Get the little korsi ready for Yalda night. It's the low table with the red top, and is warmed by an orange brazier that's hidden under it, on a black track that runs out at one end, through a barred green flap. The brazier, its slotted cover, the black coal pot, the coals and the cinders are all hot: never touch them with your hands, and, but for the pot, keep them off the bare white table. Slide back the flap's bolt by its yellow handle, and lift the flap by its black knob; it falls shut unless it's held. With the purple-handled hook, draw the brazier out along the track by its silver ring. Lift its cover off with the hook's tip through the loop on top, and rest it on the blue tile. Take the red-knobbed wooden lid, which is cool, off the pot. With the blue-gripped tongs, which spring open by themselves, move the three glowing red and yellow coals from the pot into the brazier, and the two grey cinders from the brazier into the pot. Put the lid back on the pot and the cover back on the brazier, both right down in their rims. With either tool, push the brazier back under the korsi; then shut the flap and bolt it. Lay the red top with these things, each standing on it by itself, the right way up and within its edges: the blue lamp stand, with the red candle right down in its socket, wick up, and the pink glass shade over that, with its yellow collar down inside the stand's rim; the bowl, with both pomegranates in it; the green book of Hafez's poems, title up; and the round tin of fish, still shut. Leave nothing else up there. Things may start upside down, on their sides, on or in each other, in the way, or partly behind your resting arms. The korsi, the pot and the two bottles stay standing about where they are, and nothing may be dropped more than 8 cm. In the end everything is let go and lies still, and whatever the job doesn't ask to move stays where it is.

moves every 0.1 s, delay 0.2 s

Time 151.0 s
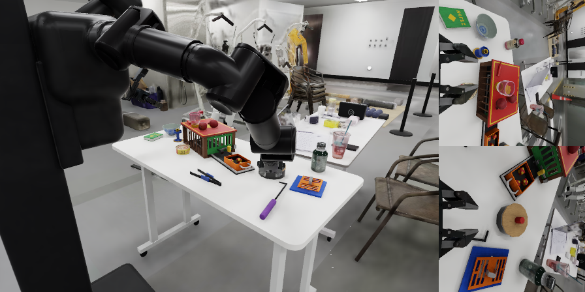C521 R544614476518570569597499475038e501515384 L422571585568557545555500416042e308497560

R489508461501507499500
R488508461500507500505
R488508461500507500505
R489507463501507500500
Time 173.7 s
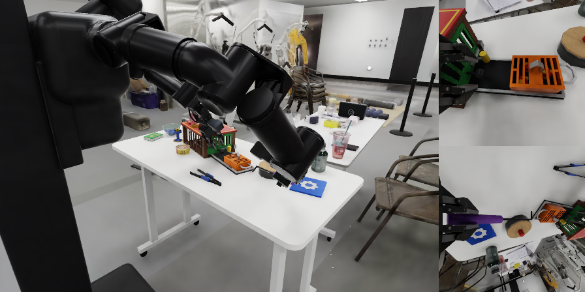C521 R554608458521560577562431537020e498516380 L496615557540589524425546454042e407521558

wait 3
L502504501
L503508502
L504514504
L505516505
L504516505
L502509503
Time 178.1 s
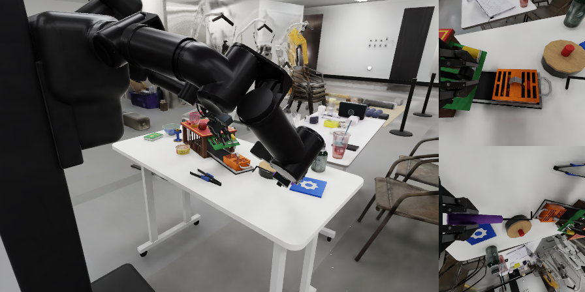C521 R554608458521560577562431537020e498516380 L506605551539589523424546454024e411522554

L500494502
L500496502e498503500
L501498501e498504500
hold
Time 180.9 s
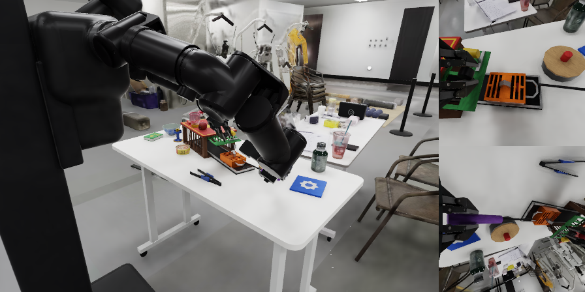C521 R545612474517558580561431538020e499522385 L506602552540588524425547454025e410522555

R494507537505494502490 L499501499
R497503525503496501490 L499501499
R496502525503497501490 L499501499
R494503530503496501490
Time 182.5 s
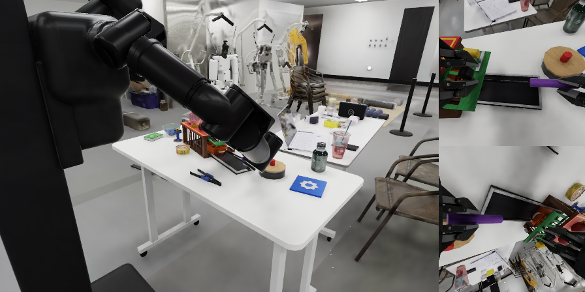C521 R530616514505552586560430539020e498539405 L506602552540589524425547454024e409524555

R485498524
R487498520
R491499517
R489498518
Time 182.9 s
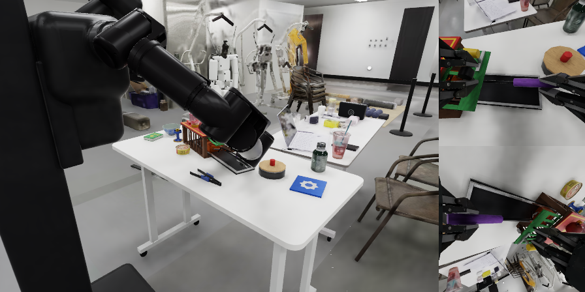C521 R526617522506552585560430539020e498541409 L506602552540589524424547454024e409524555

R490498515
R494498509
R495498507
R496499507
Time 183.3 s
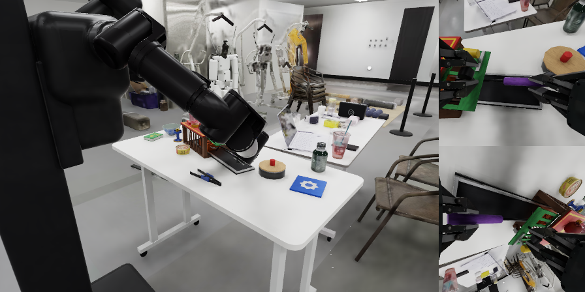C521 R523617527506552585560430539020e497543412 L506602552540589524425547454024e409524555

R494499509 Le498506498
R494499508 Le498506498
R496499507
R496499506
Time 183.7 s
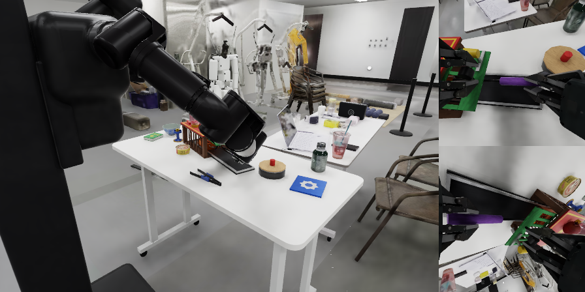C521 R522617530506552585560430539020e497543413 L506602552540589524424546454024e409525555

R497499506
R498499504
R498499502
hold
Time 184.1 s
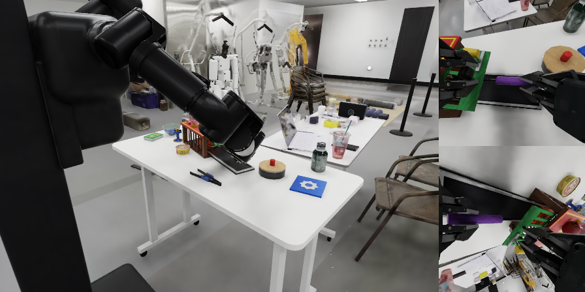C521 R521617531505552585560430539020e497544414 L506602552540589524424546454024e409525555

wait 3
R501499498
R504499494
R510499484
R515500477
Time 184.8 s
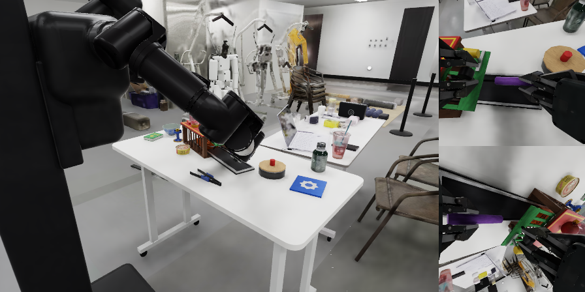C521 R521616530505551586559430539020e497543412 L506602552540589524424546454024e409525555

R520501470
R522500468
R519500473
R519500473
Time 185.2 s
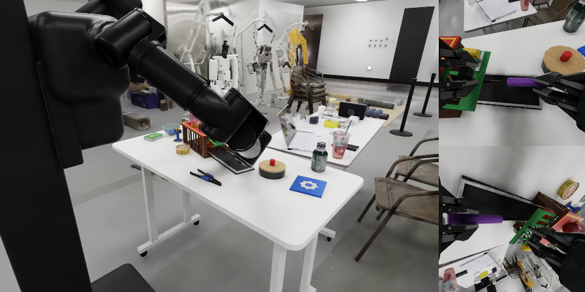C521 R526616521504552586559430539020e498541408 L506602552540589524424546454024e409525555

R520499470
R524500468
R523499469
R522499468
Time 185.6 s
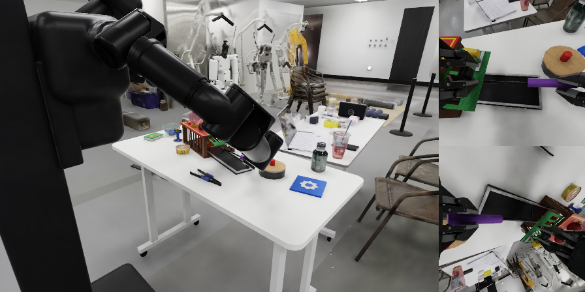C521 R534615508504552586559430540020e499537403 L506602552540589524424546454024e409525555

R522499468
R522498469
R522496468
R522496469
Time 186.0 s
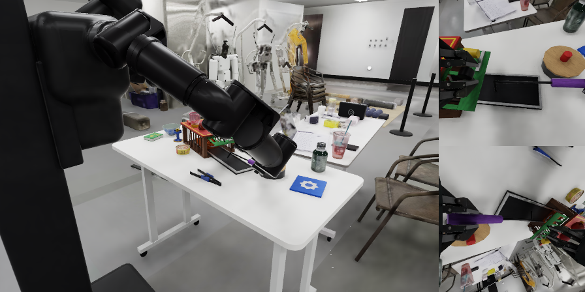C521 R540615498504551586559430539020e499535400 L506602552540589524424546454024e409525555

R519495473
R515494479
R513494482 Le499505498
R510495486 Le499505498
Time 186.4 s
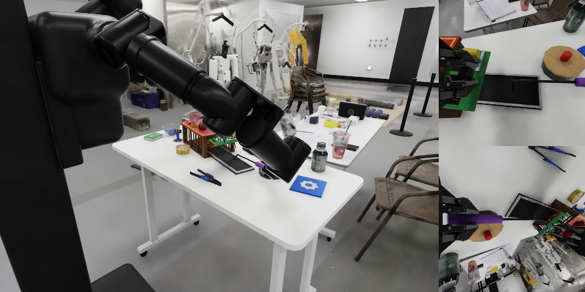C521 R546613487504552586560430539020e500533398 L506602552540589524424546454024e408526555

R509496489
R507497491
R507497492e498501496
R506496493
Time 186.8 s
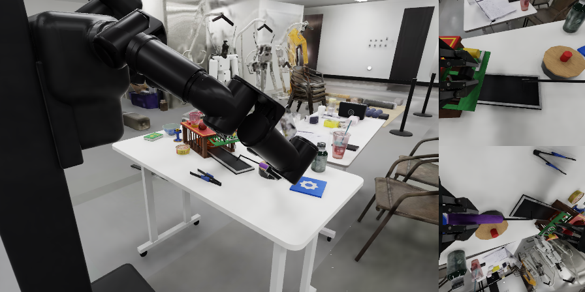C521 R549611483504552585559430539020e500533397 L506602552540589524424546454024e408526555

R505497493
R504497493
R506497493
R504498495
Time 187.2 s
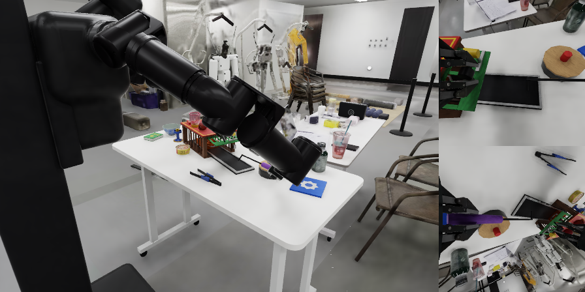C521 R550610481504552586559430539020e499533396 L506602552540589524424546454024e408527555

R503498498
R502498499
R502499499
R502499499
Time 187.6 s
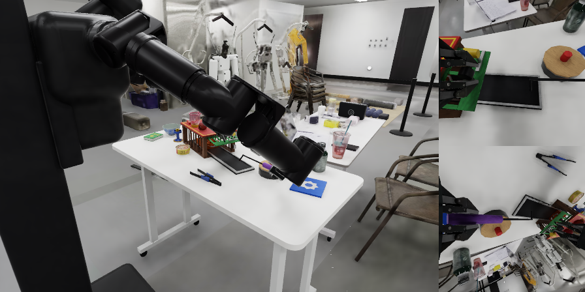C521 R550610480505552586560430539020e499532396 L506602552540589524424546454024e408527555

R502499499
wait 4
L500502499500500500490
L501505498
L501512497
L501518496
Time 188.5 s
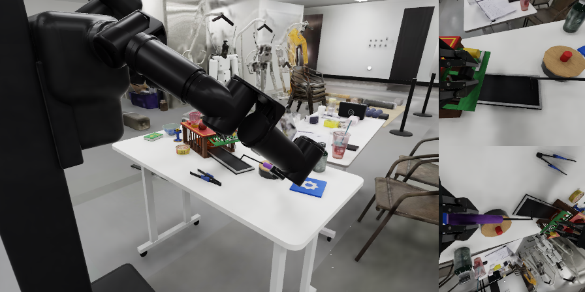C521 R551610480505552585560430539020e499532396 L506603552540589524424546454024e408528554

L500524498
L499528499
L497529503
L495528506
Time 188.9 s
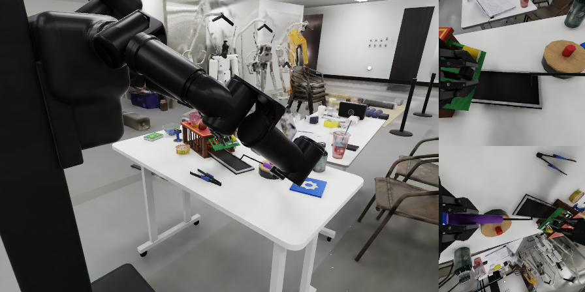C521 R551610480505552585560430539020e499532396 L506611551540589524425546453024e409531551

L496517505
L495514506
L495515508
L495516509
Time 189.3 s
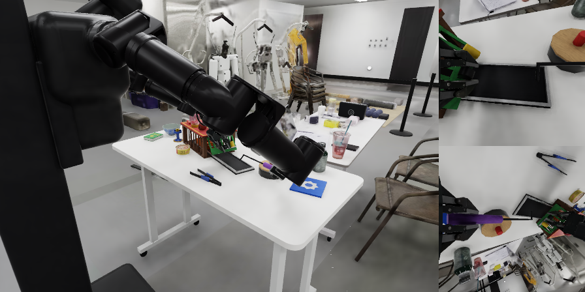C521 R551610480505552585560430539020e499532396 L505618553540589524425546453024e408535549

L496509505
L497506504
L497506505
L496507506e495507499
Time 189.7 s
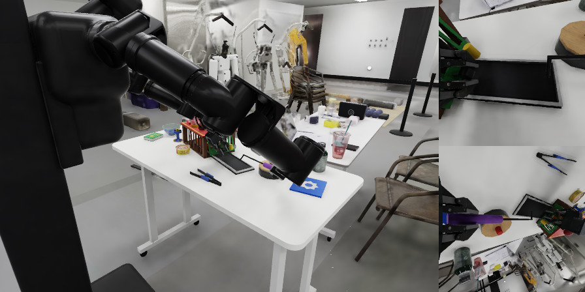C521 R551610480505552585560430539020e499532396 L503623556540589524425546453024e406537549

L497506505e496507498
L497506505
L497505505
L498504504
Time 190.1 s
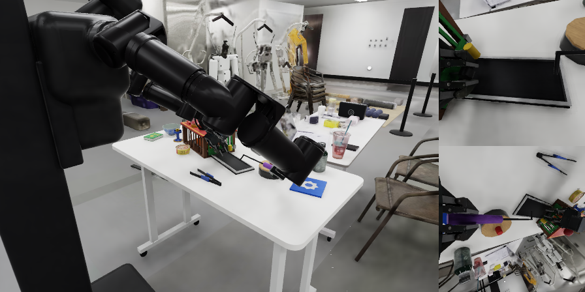C521 R551610480505552585560430539020e499532396 L502625558539589524424546454024e405538549

L499502502500500500518
L500501500500500500518
L501500499500500500514
hold
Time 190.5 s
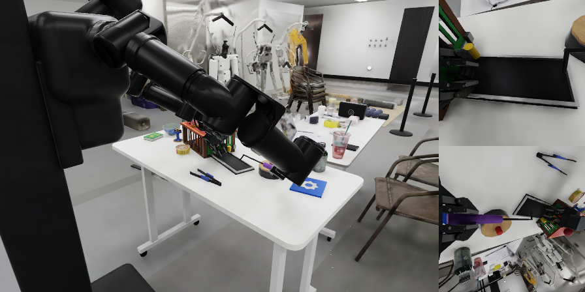C521 R551610480505552585560430539020e499532396 L501626559539589524424546453039e405538549

hold
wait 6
R498501497499502502490 L498496499
R497502494499503504490 L496492498
R491505487498505508490 L491483496
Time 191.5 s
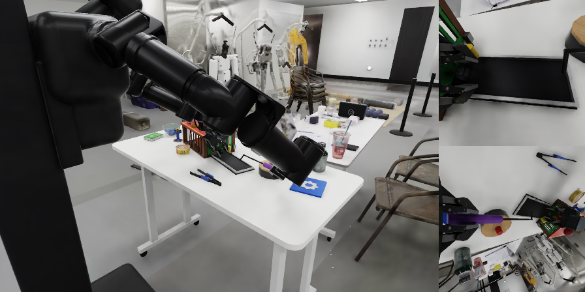C521 R551610479506552585561430538020e499532395 L501625558539589524424546453040e404538550

R489507481498507512490 L487476494
R486509478498507513490 L484471491497499499500
R486510478497508513490 L482470490495498499500
R487508482497506511490 L484473492495497499500
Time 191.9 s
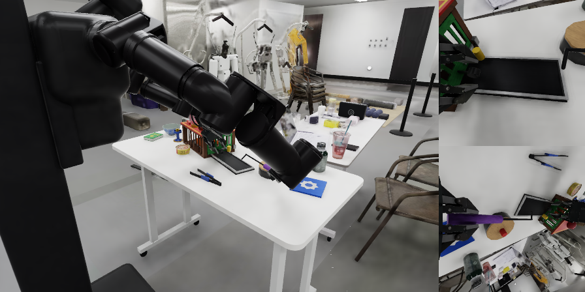C521 R548612472507554584576442531020e498529389 L495616555539589523425545451040e399536556

R488507483498505510490 L483474491494497499505
R489507483498506511490 L478474490492495499505
R488508481498506511490 L477473491491495498500
R486509479498508513490 L475475492489493497500
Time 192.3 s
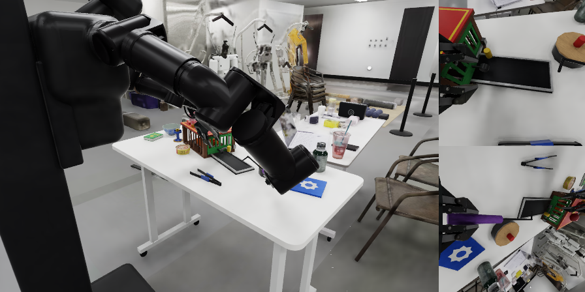C521 R544614465506557582586456524020e496526383 L487606552539591516429541443044e391534562

R485510476497509515490 L471478494487491497500
R487508482497505510490 L480486497491494498500
R488507482497506510490 L483493503490493498507
R486507478498509514490 L479498506487490497507
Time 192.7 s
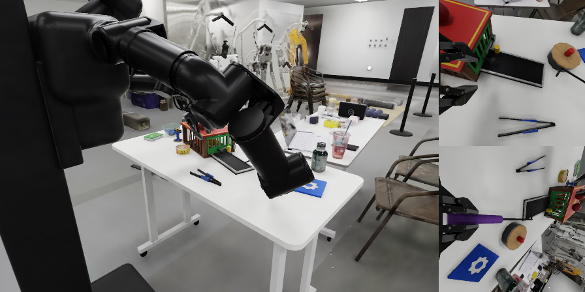C521 R540616458506560580594470516020e495523380 L479599550540591508435534432045e381536566

R483511473497509516490 L476503516486487495509
R483513473497509516490 L476507518485487495505
R486515479498508513490 L474508524486486495507
R488518483498506510490 L474506527488486494505
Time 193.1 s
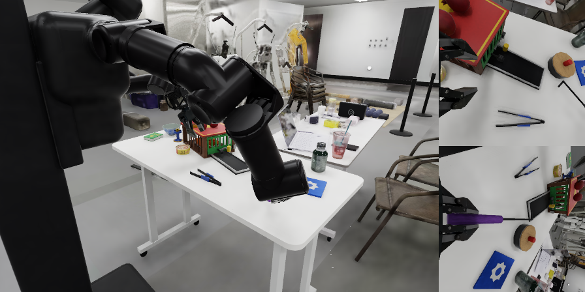C521 R535620448504563578600492501020e494520377 L470600555546589495450521416055e367541566

R492512492498503506490 L483504518493491496500
R495511497 L483502518494492497505
R497512500 L480500522492490495500
R497512501 L479501526494489496500e471506491
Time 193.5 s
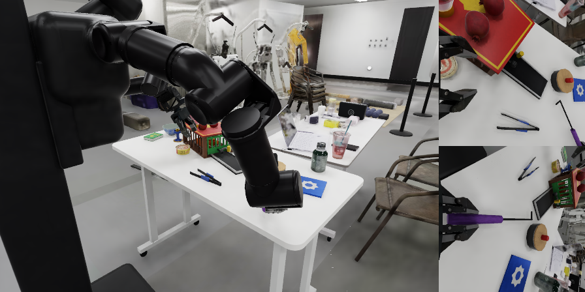C521 R533625445503565576600499497020e493521376 L463600563552585491464512408061e354544563

R497508501 L478501525495490496505e473505490
R498504501 L477499525495490495505
R498503501 L475499529496489495500
R497502502501500501525 L475498528496489495505
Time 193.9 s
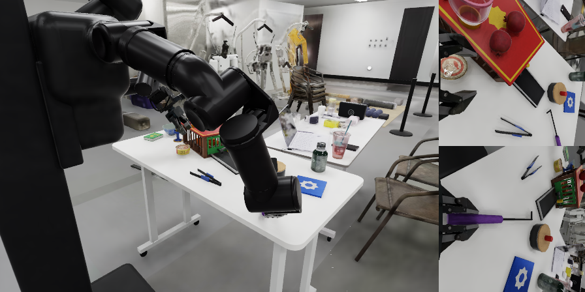C521 R533628444503565576600499497020e492524377 L455600574559580493478507403066e343545561

R498501502501500501525 L474497529496490496500
R498501501500499501522 L473496530497490496500
R498501501500499500506 L483498519499493498500
R498501501 L484501520499494498500
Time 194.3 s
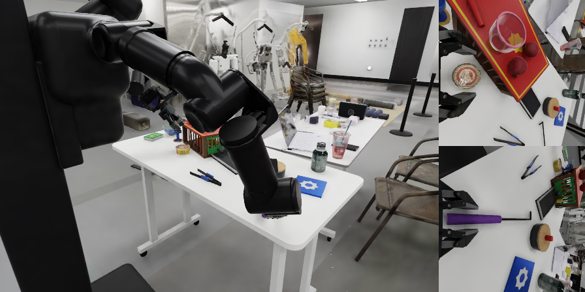C521 R533628444502565576600500497043e492525378 L447598583565576496490503401070e335544558

L482500525498493496500
L476500532499491496500
L479505532499491496500
L482510533499492496500
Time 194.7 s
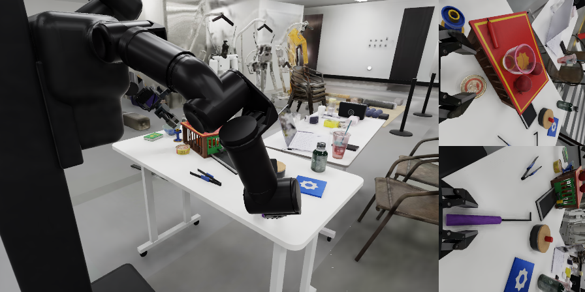C521 R533628445502564577600500497044e492525378 L440598594569572502502501400070e329543556

L484512532499492497500
L488515531500493497500
L491517532501494497500
L492518529500494498500
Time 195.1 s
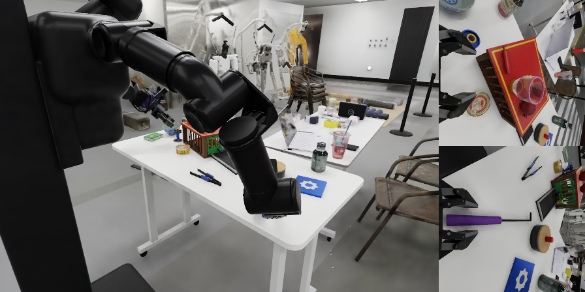C521 R533628445502564576600500497044e492525378 L435603607572568509512501401070e327544555

L495511519500496498500
L497508516500497498500
L497509516500497498500
L496509515500497499500
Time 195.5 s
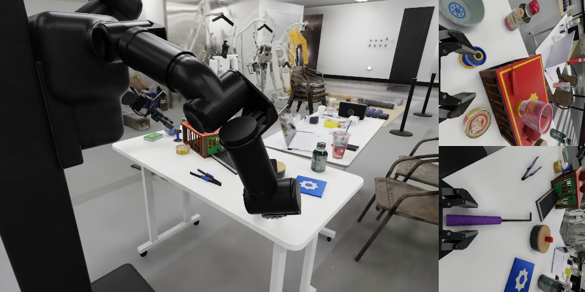C521 R533628445502564577600500497044e492525378 L433608616574566514518500402070e330546554

L497507511
L498504509500499499500
L499503507
L499504506500499499500
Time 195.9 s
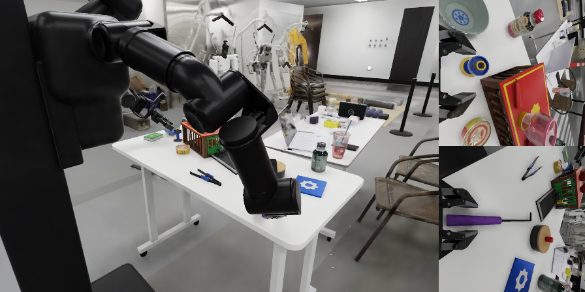C521 R533628445502564576600500497044e492525378 L432610620574565516521500402070e332547554

L500503506
L499504506500499500500
L499503506501498500500
L500502504
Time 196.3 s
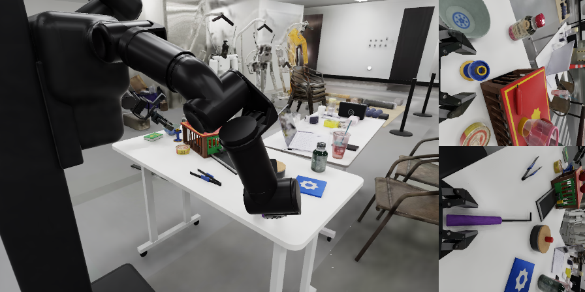C521 R533628445502564576600500497044e492525378 L431612623574565517523500403070e334548554

hold
hold
hold
hold
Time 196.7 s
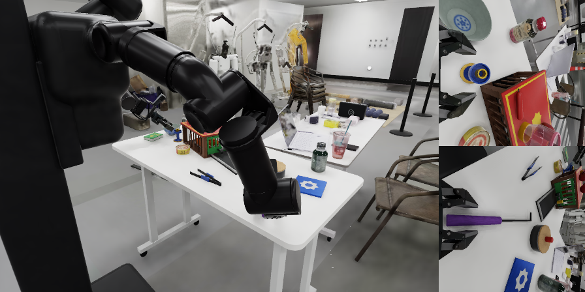C521 R533628445502564576600500497044e492525378 L431613624574565518524500403070e334548554

R500497497
R500494493
R500488488
R500484486
R498483496499501501500
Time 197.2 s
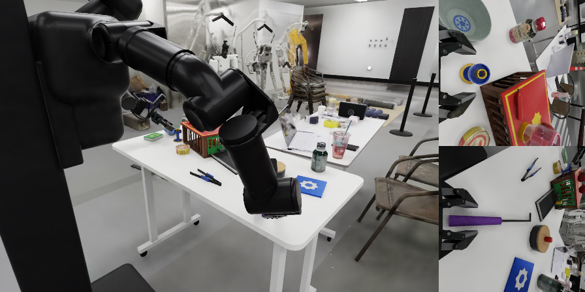C521 R532626443502564577600500497044e492522376 L431612624574565518524500403070e334548554

R495484507
R493488523499500502500
R494492533
R495491537500501501500
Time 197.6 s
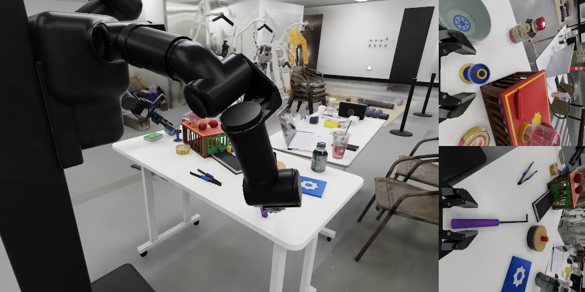C521 R530621446501566575600502496044e494516375 L431612624574565518524500403070e334548554

R495492537
R495493538500501501500
R494494540
R496494528
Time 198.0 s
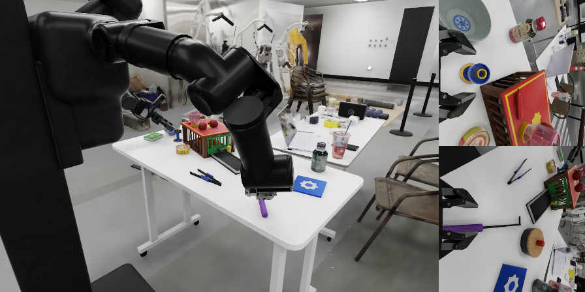C521 R528620458501567574600504494044e495516376 L431612624574565518524500403070e334548554

R496494528501500501500
R496496532499501502500
R494493542
R497494529
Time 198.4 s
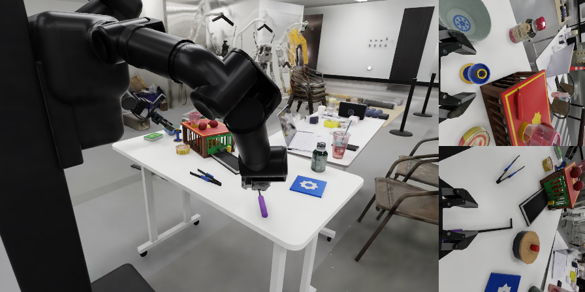C521 R525619469501568573600506494044e496518378 L431612624574565518524500403070e334548554

R496494528501501501500
R495496532
R493493541500500501500
R496494528
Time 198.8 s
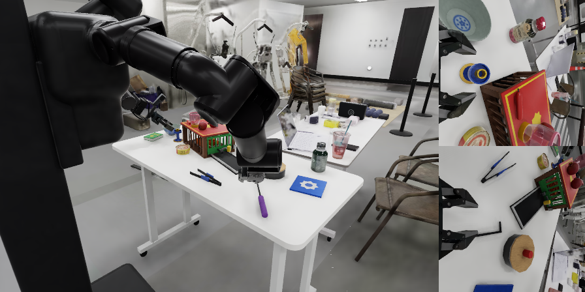C521 R524619481501569573599507492044e497522382 L431612624574565518524500403070e334548554

R497493529501501501500
R496496532
R493494540500500501500
R496494528e499514513
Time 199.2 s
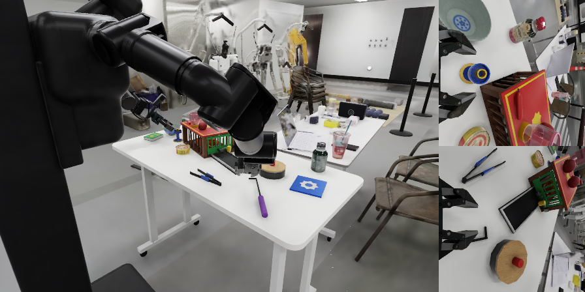C521 R521618494500570572599509491044e498528388 L431612624574565518524500403070e334548554

R497493528501501501500e498515514
R495496531500502502500
R492496539500501502500
R497494528
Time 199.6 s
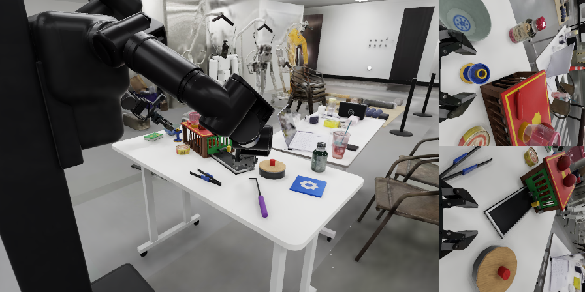C521 R519617504500570571599511490044e498533394 L431612624574565518524500403070e334548554

R497494527500500501500
R497497531
R493493540500501501500
R496495526
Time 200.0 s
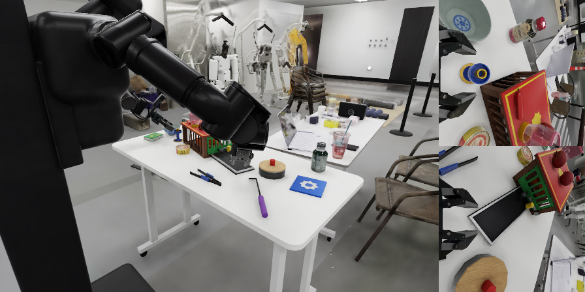C521 R518616516499571570599512490044e499537403 L431612624574565518524500403070e334548554

R496495527500501501500
R496497531499501502500
R491494540
R496496526
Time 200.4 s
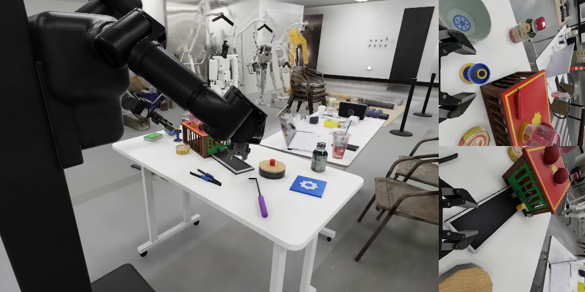C521 R515615529498572570598514488044e498541414 L431612624574565518524500403070e334548554

R496496525500501501500
R496498530
R492494537500500501500
R495496526499500501500
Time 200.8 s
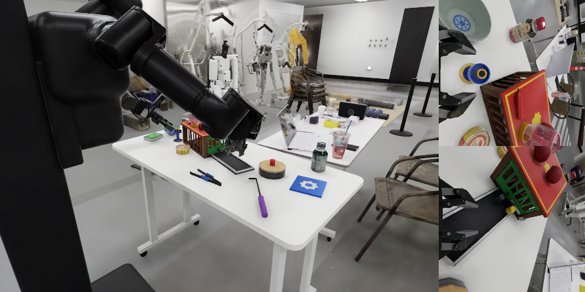C521 R513615539498572569598515487044e498543423 L431612624574565518524500403070e334548554

R498496521
R498497519499501501500
R497497519e493503519
R498497516e494503515
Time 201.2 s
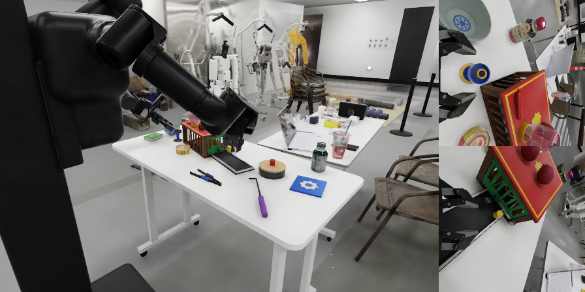C521 R512614548497573568598517486044e496544433 L431612624574565518524500403070e334548554

R498497513
R498498509
R499497508500500501496
R499498507
